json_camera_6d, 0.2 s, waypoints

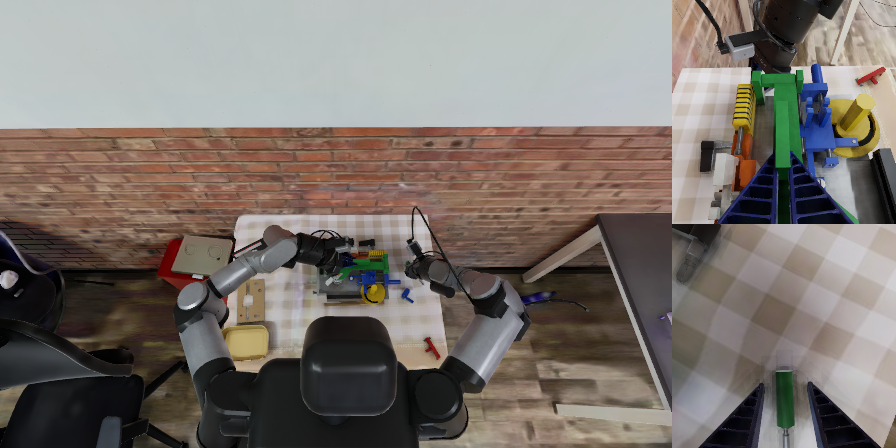R 295 156 1343, -25 -6 97, 86 -48 19, 38. L 63 125 1120, 82 24 52, 2 89 -45, 10. Camera 1296, 0 -45 -89
{"right": {"position": [0.295, 0.156, 1.343], "rotation": [-0.449, -0.876, -0.174, 0.857, -0.478, 0.194], "gripper": 0.038}, "left": {"position": [0.063, 0.125, 1.120], "rotation": [0.574, -0.377, -0.727, 0.018, 0.893, -0.449], "gripper": 0.010}}

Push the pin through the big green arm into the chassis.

{"right": {"position": [0.293, 0.157, 1.348], "rotation": [-0.449, -0.877, -0.172, 0.857, -0.477, 0.196], "gripper": 0.039}, "left": {"position": [0.063, 0.125, 1.120], "rotation": [0.573, -0.376, -0.728, 0.018, 0.894, -0.448], "gripper": 0.000}}
